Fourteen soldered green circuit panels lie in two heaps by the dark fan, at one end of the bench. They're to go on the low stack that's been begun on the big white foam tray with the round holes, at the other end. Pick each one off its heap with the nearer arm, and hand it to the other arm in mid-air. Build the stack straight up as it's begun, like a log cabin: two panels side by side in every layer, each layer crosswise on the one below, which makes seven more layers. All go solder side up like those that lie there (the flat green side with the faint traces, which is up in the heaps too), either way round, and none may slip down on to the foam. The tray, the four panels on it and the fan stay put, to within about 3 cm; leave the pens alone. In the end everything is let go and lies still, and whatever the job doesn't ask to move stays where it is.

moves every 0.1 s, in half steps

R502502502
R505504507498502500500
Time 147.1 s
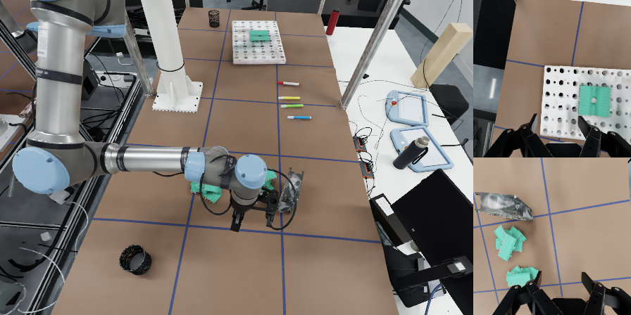C555 R501697332492599506476504403088 L546693748500600506506506400088

R513510519494506501500
R522516531490510503500
R530524546486514502500
R540530559484518502500
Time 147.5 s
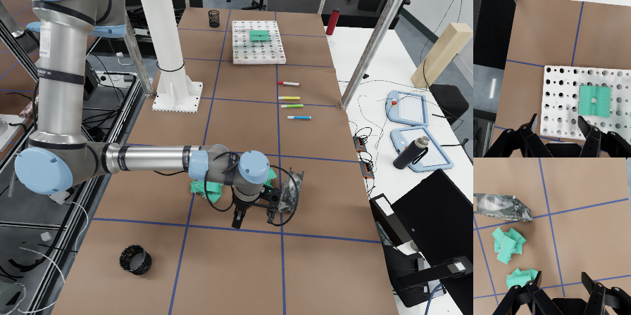C555 R503699335491600503472500404088 L546693748500600506506506400088

R546536575482522500500
R552542588480526499500
R554548602479528497500
R556552616479530495500
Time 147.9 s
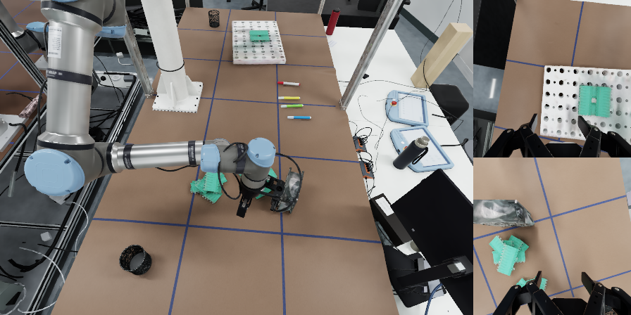C555 R508704345491599496462493408088 L546693748500600506506506400088

R555556628481532490500
R552558636482532488500
R547558645484534486500
R542558648488532483500
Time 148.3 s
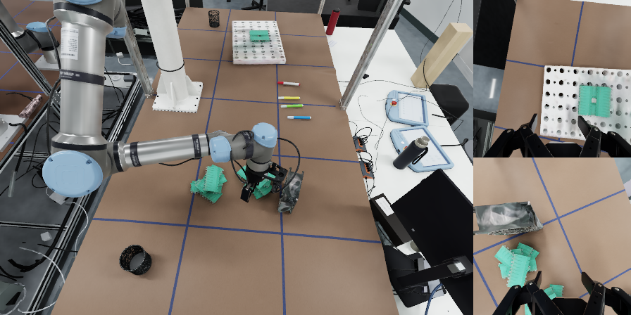C555 R515711360494599489450487415088 L546693748500600506506506400088

R536556651490532483500
R530554647494530483500
R523550640496528482500
R517544629498526484500
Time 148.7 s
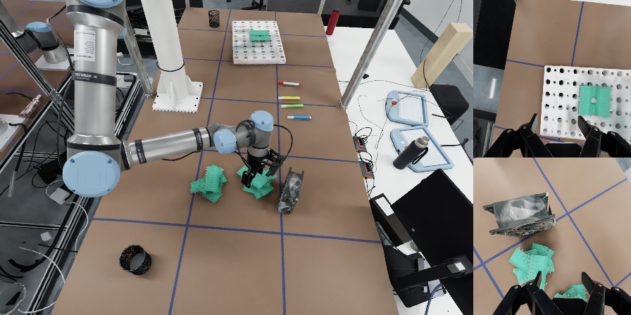C555 R518717377499599486438488422088 L546693748500600506506506400088

R511536614500522486500
R508528594502518488500
R505520570503514492500
R504512546501508494500
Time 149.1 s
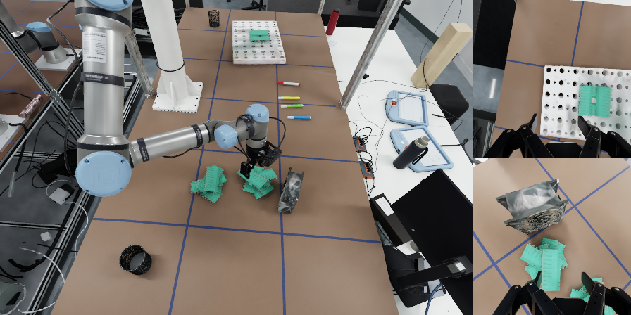C555 R519721389503599486432492428088 L546693748500600506506506400088

R502506528502506498500
R502504516
R501502510
R501500506
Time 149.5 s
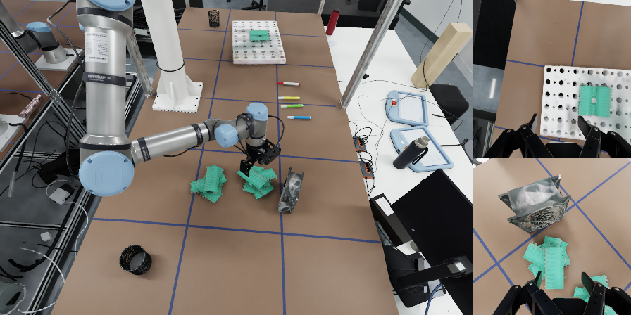C555 R519722391503599486430492429088 L546693748500600506506506400088

R501500504
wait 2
L502500498
L509498489500498500500
L519494475502494500500
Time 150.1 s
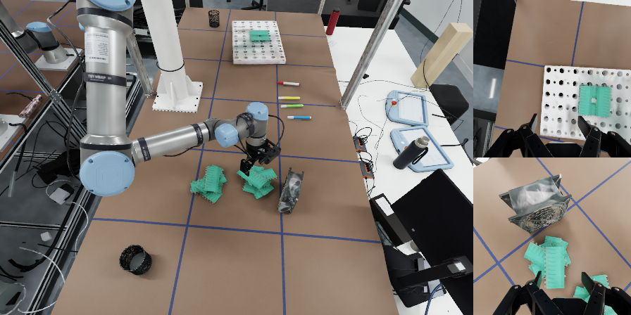C555 R519722392503599487430493429088 L546693747500600506506506400088

L533490457502492500500
L546486439504488499500
L560482417504484497500
L569480398506480497500
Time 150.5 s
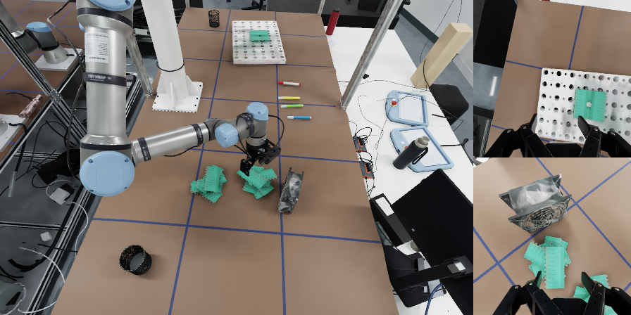C555 R519722392503599487430493429088 L551692741500600507511507401088

L579476377505476495500
L584474354505472495500
L589472333505470495500
L588470313505466493500
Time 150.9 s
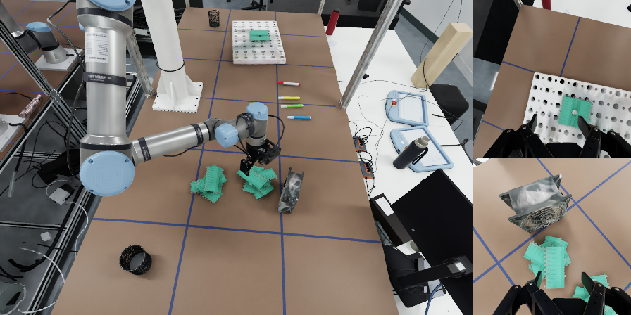C555 R519722392503599487430493429088 L561689725501600509522509403088

L586468293505464493500
L581466273505462491500
L572464254505460489500
L551472308503470492500
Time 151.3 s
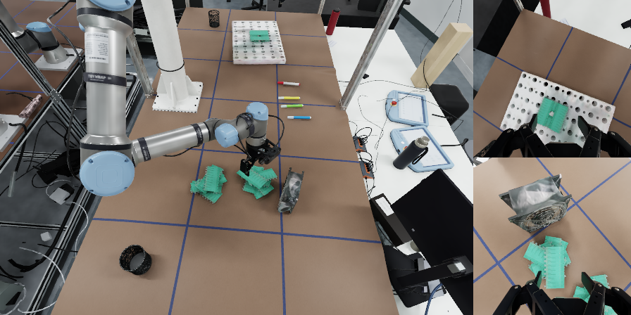C555 R519722392503599487430493429088 L571685699503599512537510408088

L541472295501468492500
L532470282501466490500
L524466253499460490500
L516472298499468492500
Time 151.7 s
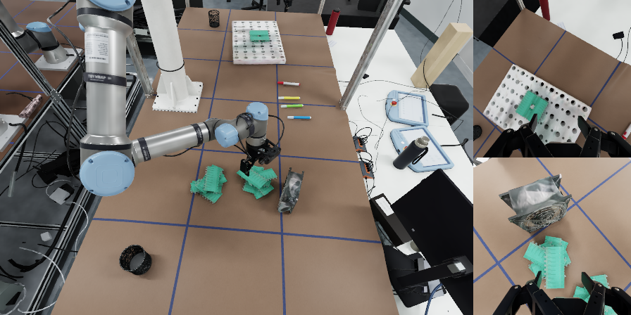C555 R519722392503599487430493429088 L575682674505599513550509414088

L505468281499466490500
L493464267497464490500
L482458240494458489500
L480464291495466491500
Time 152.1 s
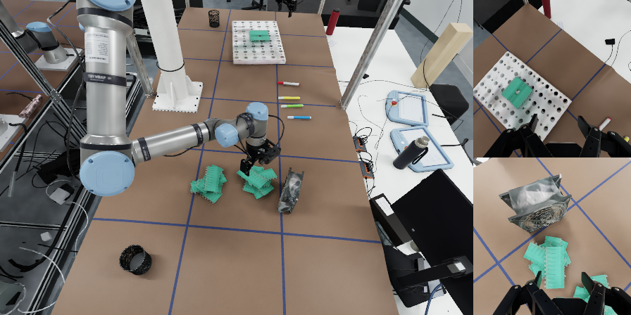C555 R519722392503599487430493429088 L575678646507599513563506423088

L469460278495464491500
L454456272492462489500
L437448252490458489500
L445458301491466491500
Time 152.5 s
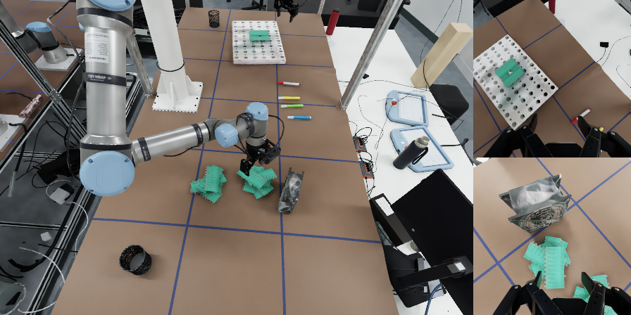C555 R519722392503599487430493429088 L571673619509599511575501434088

L433452295491464491500
L422448292489464491500
L406440280487460492500
L391432272485456492500
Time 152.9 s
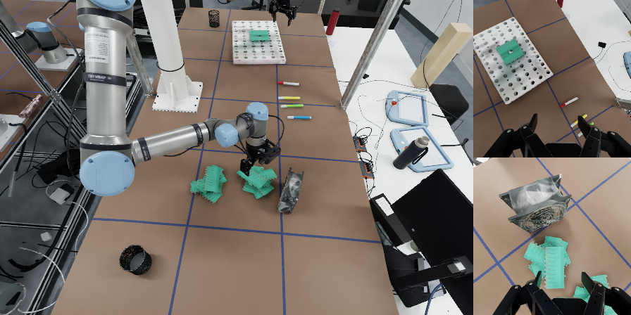C555 R519722392503599487430493429088 L562667594511599508584495446088

L412444326487466496500
L405442333485466496500
L402438339485466496500
L392434337483464496500
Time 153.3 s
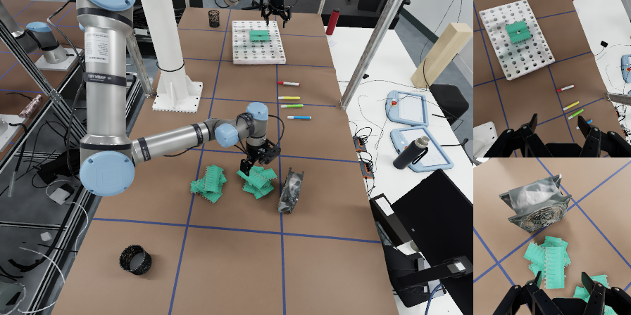C555 R519722392503599487430493429088 L551660573512599504591491460088

L384428338484462498500
L383426346484462498500
L387428362484464500500
L393430377484466500500
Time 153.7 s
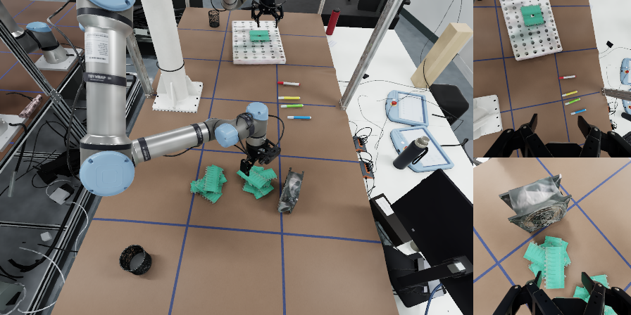C555 R519722392503599487430493429088 L537652555513599500596488475088

L401436394486470500500
L414444411488474502500
L426452427490478501500
L442460445492484501500
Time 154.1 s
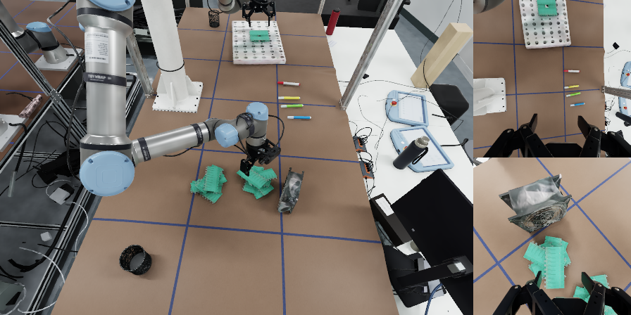C555 R519722392503599487430493429088 L527645543512599496598487487088

L457470461494488501500
L473480475496492501500
L484488486
L491494491
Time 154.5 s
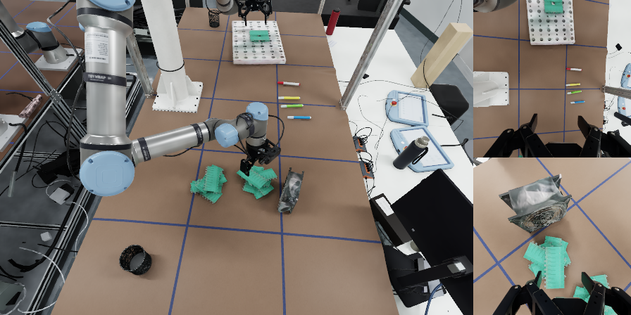C555 R519722392503599487430493429088 L523642540512599495599487492088

L495496495
L497498496
hold
hold
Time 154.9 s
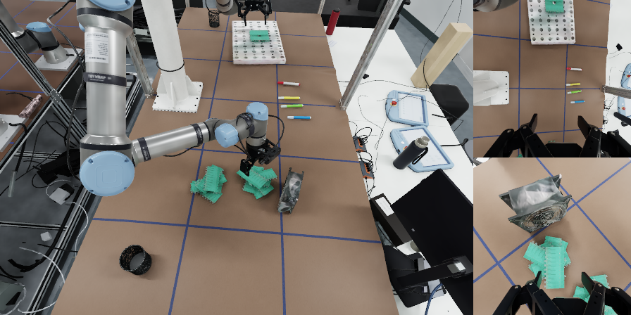C555 R519722392503599487430493429088 L523642539512599494599487492088

hold
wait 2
R506510497500500498478
R511520494500498498478
R517530492500498498478
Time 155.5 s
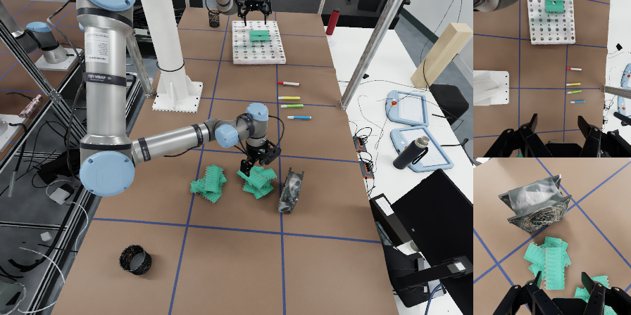C555 R520723391504599487430493429082 L523642539512599494599487492088

R519538491
R521540491500498500490
R521542491
R517534494
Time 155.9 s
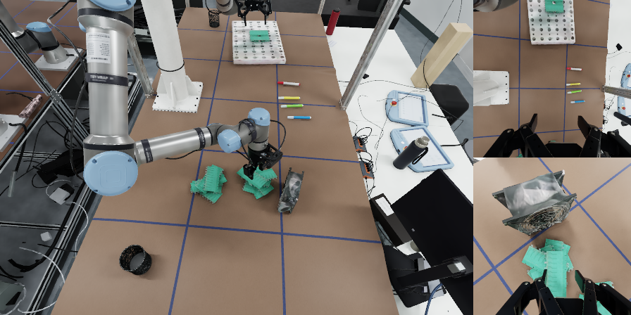C555 R522727390504599486430493429066 L523642539512599494599487492088

R515534494
R511532494
R511530494
R510530497
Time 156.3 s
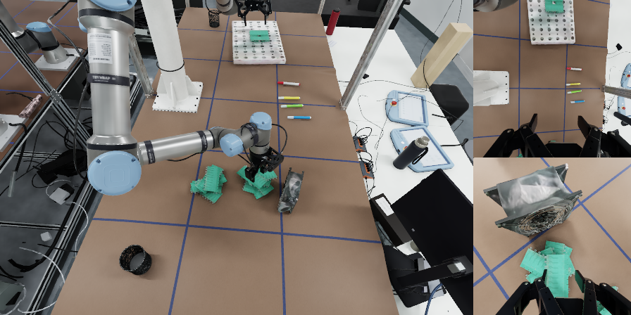C555 R524731389504599486431493428066 L523642539512599494599487492088

R510528497
R508526497
R508524499
R506522499
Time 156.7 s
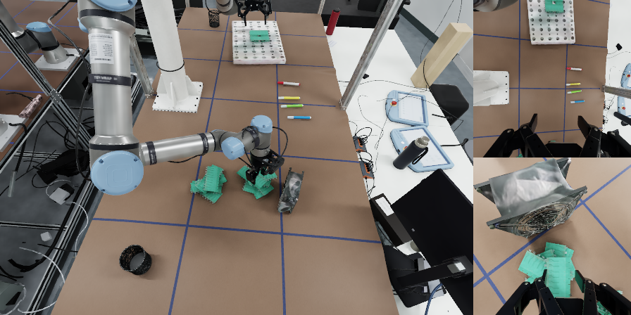C555 R525734388504599486431493428066 L523642539512599494599487492088

R506518499
R506516499
R504516499
R504514499
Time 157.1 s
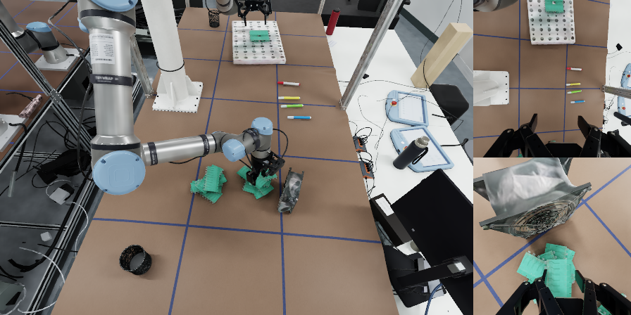C555 R525736387504599486431493428066 L523642539512599494599487492088

R504514501
R504512501
R504510501
R504510501
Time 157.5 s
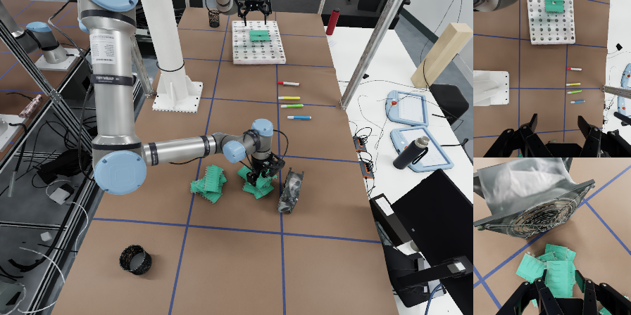C555 R526737387504599486431493428066 L523642539512599494599487492088

R502508502
R502508502
R500508502
R500508502
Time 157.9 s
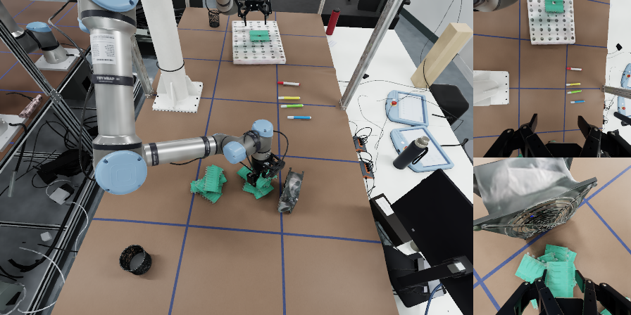C555 R526738387504599486431493428066 L523642539512599494599487492088

R500508502
R500508502
R502508502
R502508502
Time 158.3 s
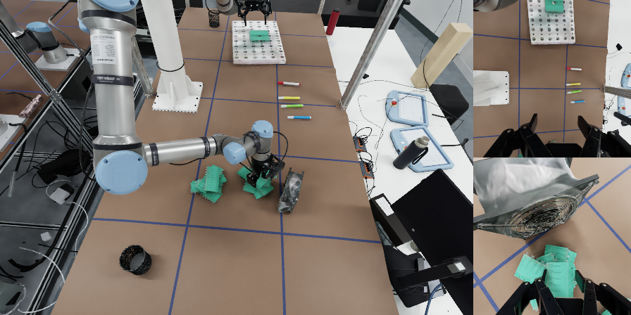C555 R526739387504599486431493428066 L523642539512599494599487492088

R502508502
R500506502
R500506502
R501504504
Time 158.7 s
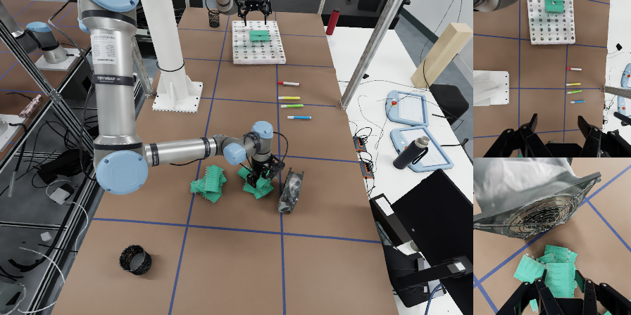C555 R526740387504599486431493428066 L523642539512599494599487492088

R501504504
R501502504
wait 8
R500498500
hold
hold
R500498500500500498493
R500498500500500498493
R500484500500500498493
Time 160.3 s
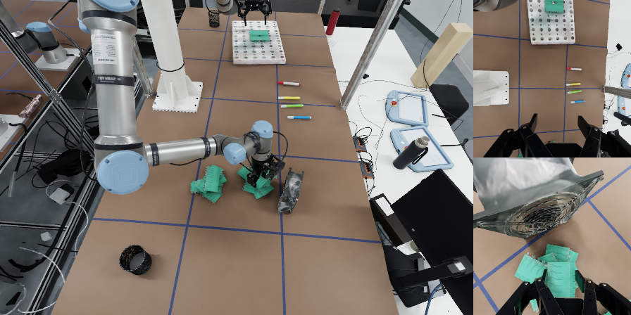C555 R526740387504599486431493428063 L523642539512599494599487492088

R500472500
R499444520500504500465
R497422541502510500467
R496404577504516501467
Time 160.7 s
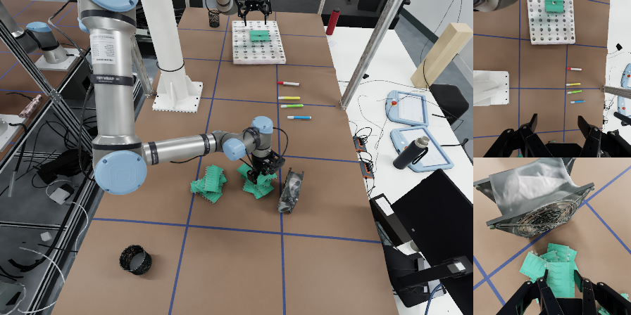C555 R526734390505599487430494429060 L523642539512599494599487492088

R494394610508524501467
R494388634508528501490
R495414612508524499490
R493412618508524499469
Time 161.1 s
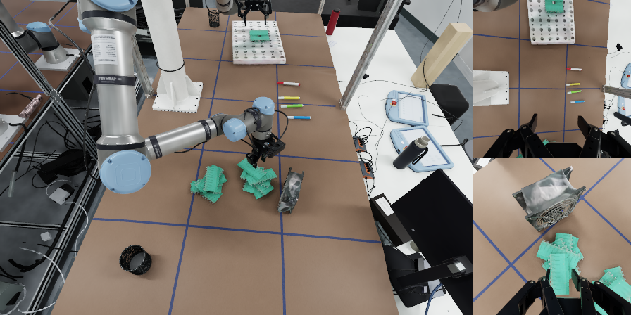C555 R525722403503599489423496437049 L523642539512599494599487492088

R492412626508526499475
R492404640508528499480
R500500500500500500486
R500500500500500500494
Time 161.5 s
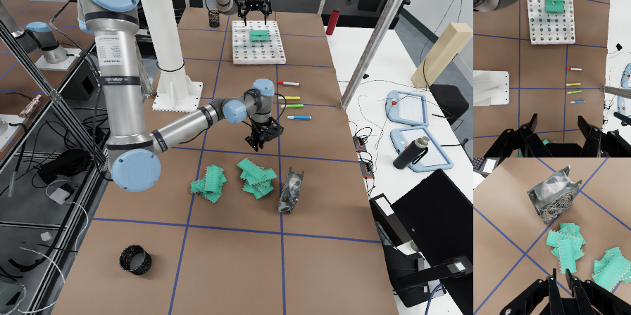C555 R525714415503600491418498443026 L523642539512599494599487492088

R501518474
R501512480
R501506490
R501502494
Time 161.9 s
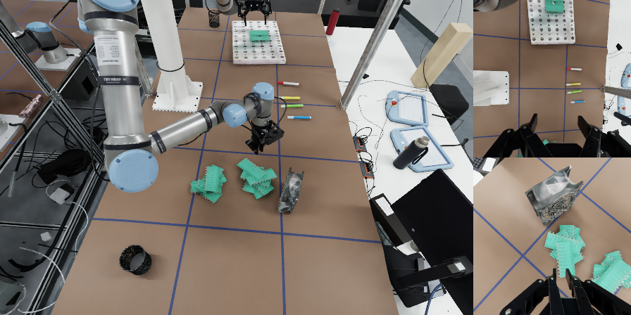C555 R525715413503600491419497442026 L523642539512599494599487492088

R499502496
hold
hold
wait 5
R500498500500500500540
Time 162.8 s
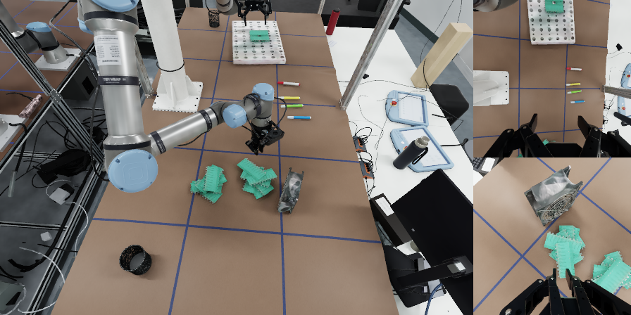C555 R525716412503600491419497442026 L523642539512599494599487492088

R500498500500500500540
R500496500500500500540
R500496500500500500540
R500496502500500500540
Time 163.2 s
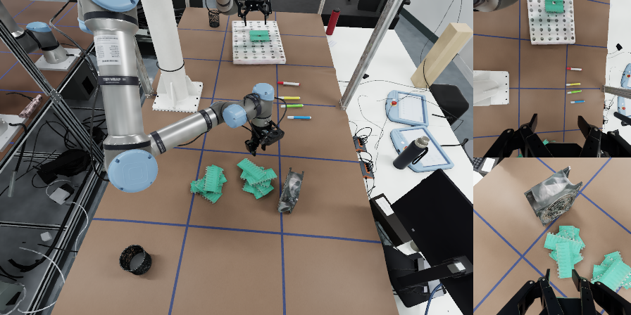C555 R525715412503600491419497442060 L523642539512599494599487492088

R500494502500500500534
R500496502500500500521
R500496502500500500522
R500498502500500500513
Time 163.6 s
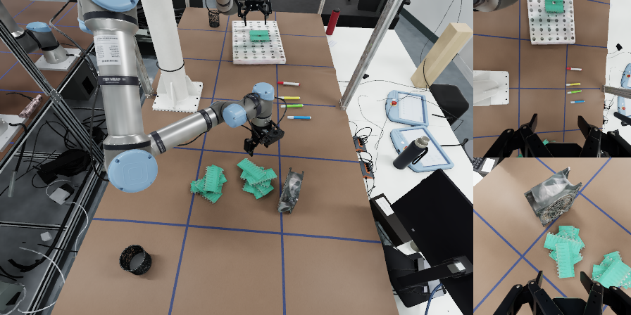C555 R525715412503600491419497442086 L523642539512599494599487492088

hold
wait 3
R498538482498492500500
R486606443492480503500
R478640422488472504500
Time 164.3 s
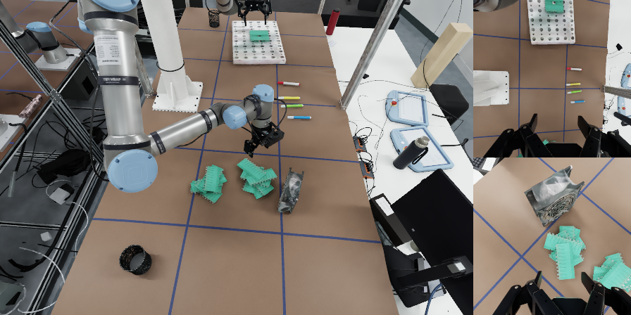C555 R525719410503599490421497439087 L523642539512599494599487492088

R476626428488476504500
R481590446492482503500
R488554467494490501500
R492528483
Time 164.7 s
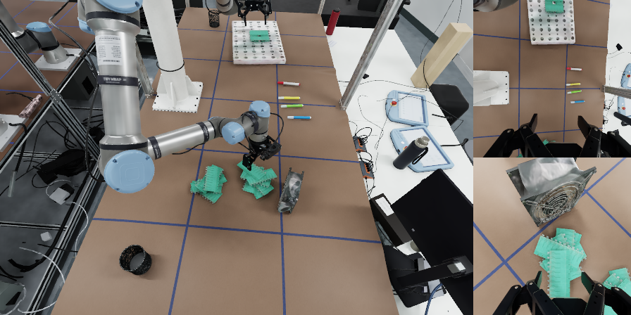C555 R523731403503599487426493433087 L523642539512599494599487492088

R495516491
R495508495
R497506496
R498502498
